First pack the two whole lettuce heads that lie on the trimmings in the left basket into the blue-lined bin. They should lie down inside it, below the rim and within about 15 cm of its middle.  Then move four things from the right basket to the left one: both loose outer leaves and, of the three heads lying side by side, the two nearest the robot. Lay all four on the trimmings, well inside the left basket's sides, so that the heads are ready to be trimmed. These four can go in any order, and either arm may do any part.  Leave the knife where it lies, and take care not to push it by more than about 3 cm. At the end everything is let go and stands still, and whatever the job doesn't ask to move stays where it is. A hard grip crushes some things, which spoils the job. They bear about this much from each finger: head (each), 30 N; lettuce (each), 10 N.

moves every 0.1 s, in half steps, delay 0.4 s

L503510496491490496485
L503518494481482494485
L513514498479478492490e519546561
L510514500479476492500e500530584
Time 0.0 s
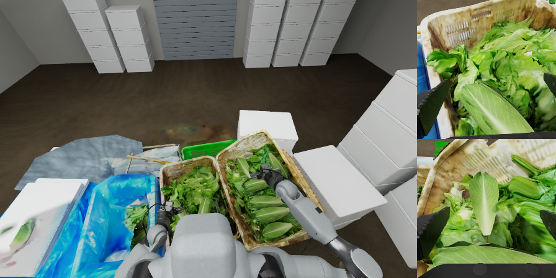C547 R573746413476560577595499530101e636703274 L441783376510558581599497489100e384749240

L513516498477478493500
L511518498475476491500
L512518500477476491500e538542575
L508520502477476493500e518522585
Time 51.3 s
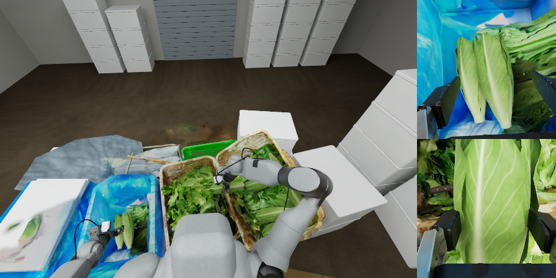C547 R515758386481598512488486598067e587636327 L355786337487581557597500522079e374664228

R439530519502494502490
R440534517501496504490
R440540517503496505490
R440542513501494504490
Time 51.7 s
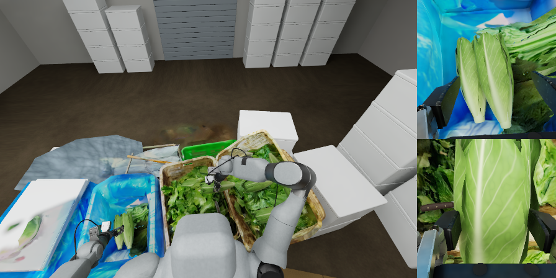C547 R502763389479597513485484597067e577638335 L355786337487581557597500522079e374664228

R442544513501494504490
R444546517501496504490e478554540
R449548512501496504490e482558537
R449550512501496506490
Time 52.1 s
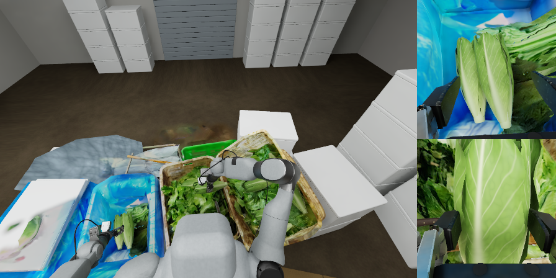C547 R491771392477596513482482597067e569644343 L355786337487581557597500522079e374664228

R449552512501494504490
R451552513501496504490
R449550512501496504490e482566529
R448552514501494504490e486574528
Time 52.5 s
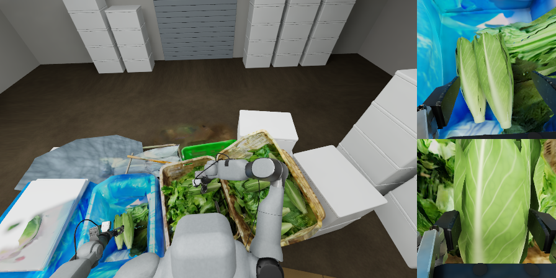C547 R480781395474596513479481596067e563654351 L355786337487581557597500522079e374664228

R447550510501496506490
R451552511
R455556512502496502490
R457556512501496504490e483576515
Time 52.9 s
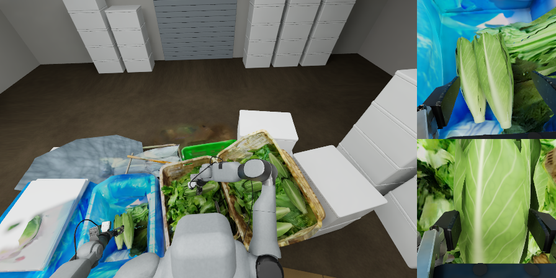C547 R471792398472595513475479595067e557665356 L355786337487581557597500522079e374664228

R469554510e498578512
R479546504
R483536505500500502490
R485522503
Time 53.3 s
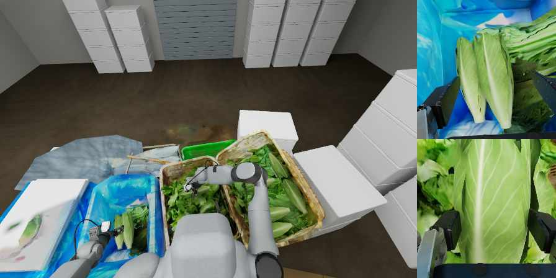C547 R463803400469594513473478594067e551677360 L355786337487581557597500522079e374664228

R491518502e510538502
R493518503e516542501
R492518498
R494514501
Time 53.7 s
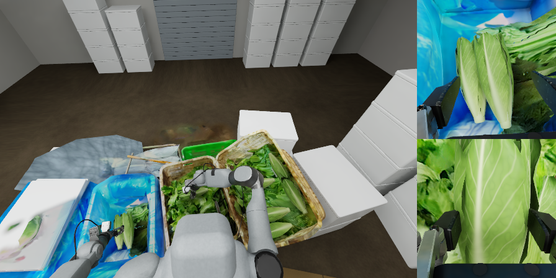C547 R459812400468594513473478594067e550688362 L355786337487581557597500522079e374664228

R495512503
R495514503
R498516502e506524499
R500514502e508524500
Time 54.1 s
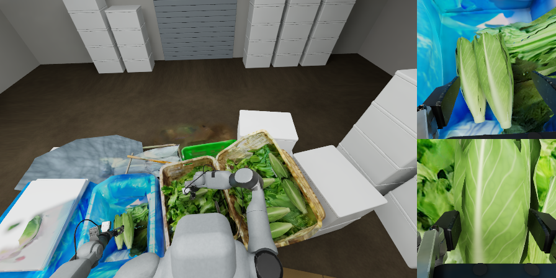C547 R458816401468594513473478594067e551694362 L355786337487581557597500522079e374664228

R502506502500500502519
R504502503500500500519
R502500502500500500515
R498500500500500500505
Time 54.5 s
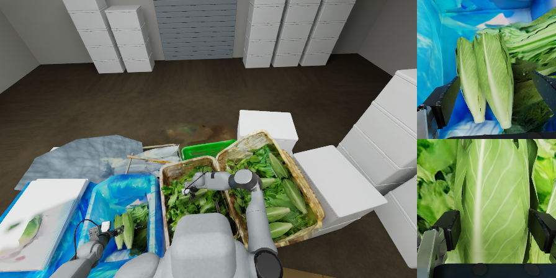C547 R457819401468594513472477593067e551697362 L355786337487581557597500522079e374664228

hold
hold
hold
hold
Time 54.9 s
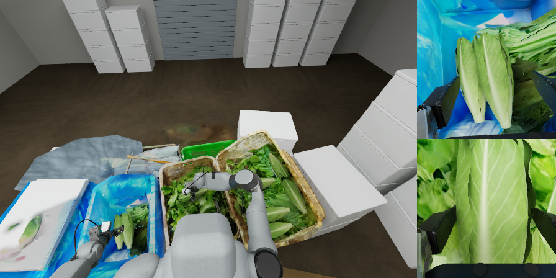C547 R458819401468594513472477593085e552698362 L355786337487581557597500522079e374664228

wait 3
R502474498
R503446496
R520412492
R538396485500500500500
R562404474498502498500
R572416463497500495500
R582426457497500495500
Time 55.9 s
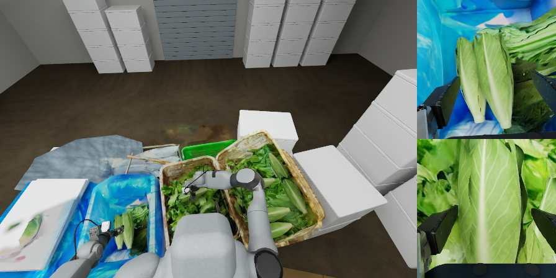C547 R459812400468594513473478594085e555693361 L355786337487581557597500522079e374664228

R583426461497502495500
R586428458497502495500e562412455
R585428462499502496500e555406448
R589428462499500494500
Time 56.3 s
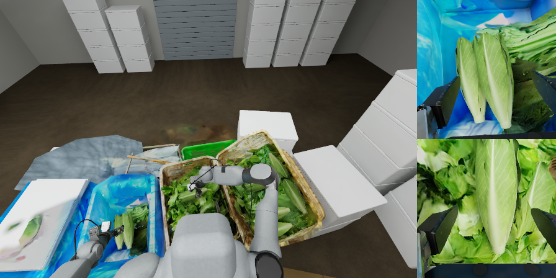C547 R472794396470595512474479594085e568678358 L355786337487581557597500522079e374664228

R587428460497500495500
R585428464497502495500
R584430466e548428424
R571440469499502496500e532432429
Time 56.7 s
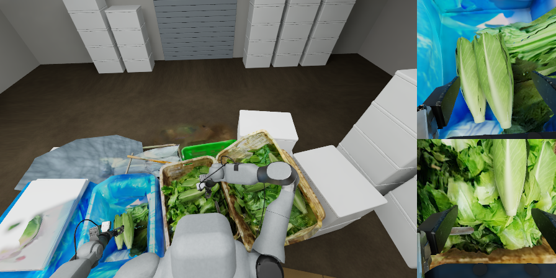C547 R490780388474596511475482595085e582662348 L355786337487581557597500522079e374664228

R566452474
R558462475498502498500
R558466475e528468442
R558468473498500498500e522466441
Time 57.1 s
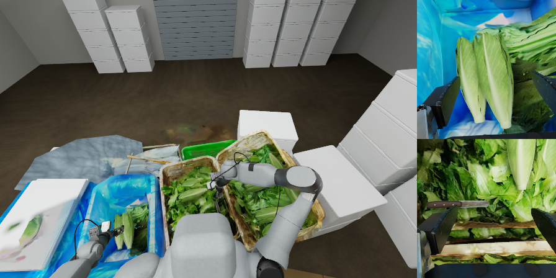C547 R507766381477597509476485596085e594650335 L355786337487581557597500522079e374664228

R562470474499502496500
R562476474499502496500
R563480472
R561482471498500498500
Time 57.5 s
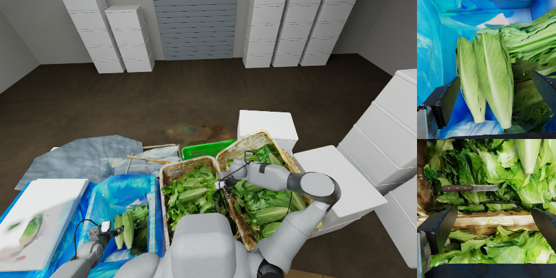C547 R519758376479597508477487596085e600643323 L355786337487581557597500522079e374664228

R561486471498502498500e526492442
R563488472e526494442
R565492472498502498500
R563496472496502497500
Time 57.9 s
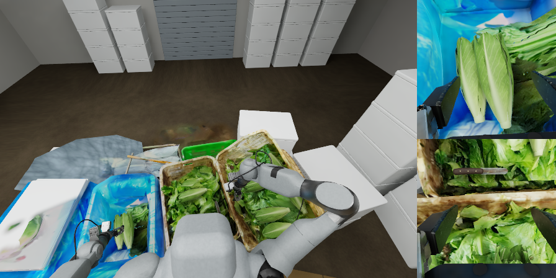C547 R533753371482598507478489597085e607641312 L355786337487581557597500522079e374664228

R563498472
R563498472498502498500
R561498469
R561498471498500498500
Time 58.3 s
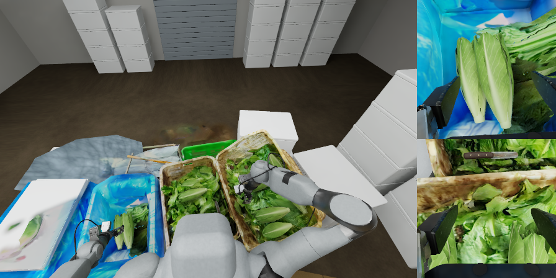C547 R546751366485599507479490597085e613641300 L355786337487581557597500522079e374664228

R561500471
R562502474498502498500
R563504472
R561504471498502498500
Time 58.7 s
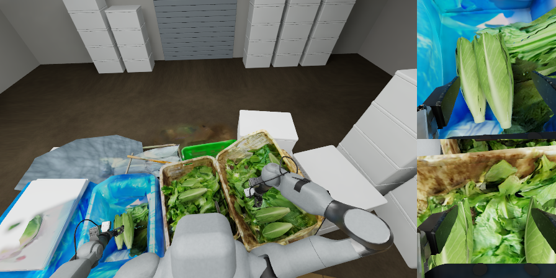C547 R560751360487599505480492598085e619645289 L355786337487581557597500522079e374664228

R552506476
R543508480
R536508483498502500500e492490476
R522506490e490484488
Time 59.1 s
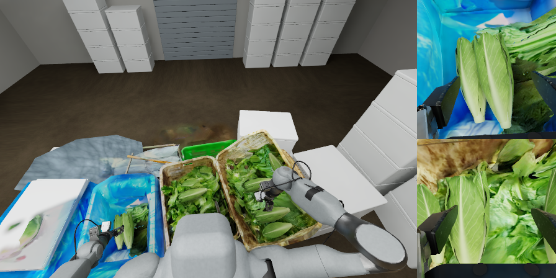C547 R573751355489599504481494598085e623649279 L355786337487581557597500522079e374664228

R520506494
R518506493
R518506493
R515504495
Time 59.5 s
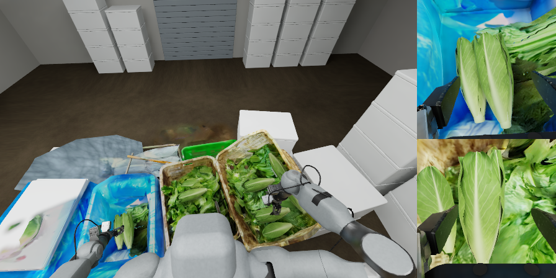C547 R582753351490599503482495598085e623649272 L355786337487581557597500522079e374664228

R513504494500500498500
R513504496e493488496
R511504494e493488496
R507504493
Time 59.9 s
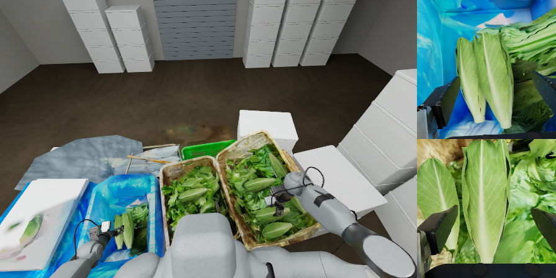C547 R585754350490599503482495598085e623648270 L355786337487581557597500522079e374664228

R503502496
hold
hold
hold
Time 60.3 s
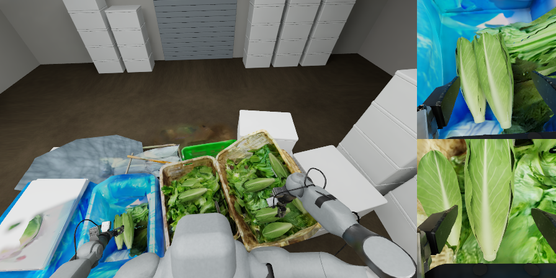C547 R588755349491600503483495598085e622646269 L355786337487581557597500522079e374664228

R500530502
R500554502500496500500
R493562493
R495536495
R497528495
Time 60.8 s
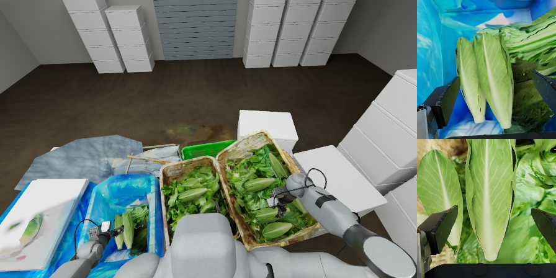C547 R588756349491600504483494598085e622647270 L355786337487581557597500522079e374664228

R498530500
R497532495
R497528495
R496522497
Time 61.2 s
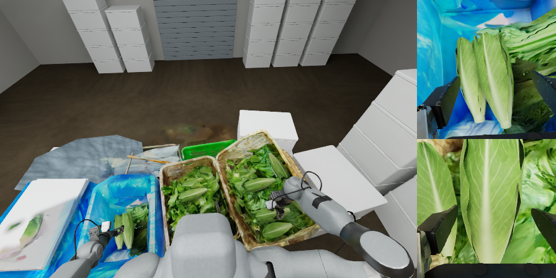C547 R588765349491600504481495598085e624650273 L355786337487581557597500522079e374664228

R496520497
R496516497
R498516498
R498518498
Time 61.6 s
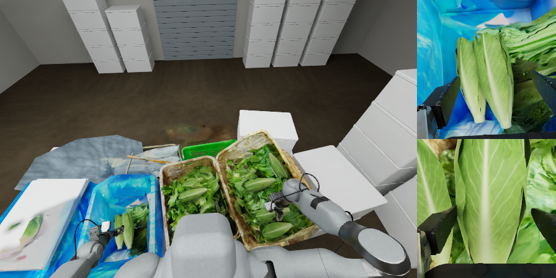C547 R588770349491600504481495598085e625652275 L355786337487581557597500522079e374664228

R498514498
R498506498498500500493e498496508
R498502500500500500493e497494506
R500500500500500500486
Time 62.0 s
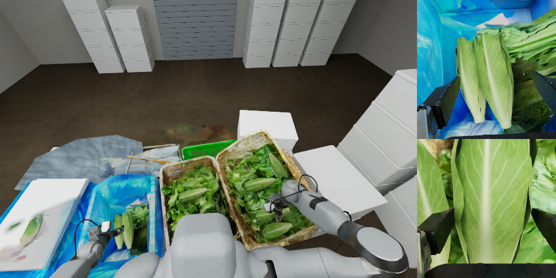C547 R588773349491600504481495598085e626654277 L355786337487581557597500522079e374664228

R498502498500500500486
R498500500500500500486
R498500500500500500486
R500500502500500500486
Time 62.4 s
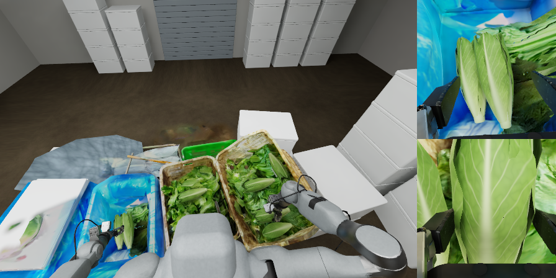C547 R588775349491600503481495598078e626654278 L355786337487581557597500522079e374664228

R500500502500500500493
R500500502500500500493
R500500502500500500493
hold
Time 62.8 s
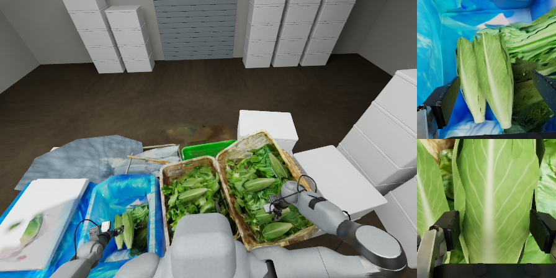C547 R588775349491600503481496598067e626654278 L355786337487581557597500522079e374664228

hold
hold
R495472503
R491446502
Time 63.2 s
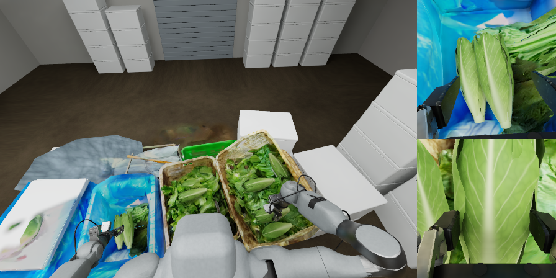C547 R588775349492600503481496598067e626653278 L355786337487581557597500522079e374664228

R478418508
R462408509502496500490
R448430516
R444458515502498500490
R435484510
R433496511498496502490e487484546
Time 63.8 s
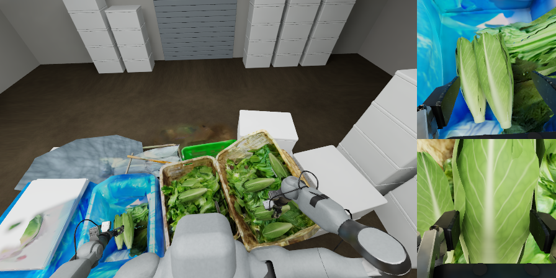C547 R584763350490600502481496598067e624650276 L355786337487581557597500522079e374664228

R433502509498494502490
R435504508498496502490
R431504509
R435504510500496502490
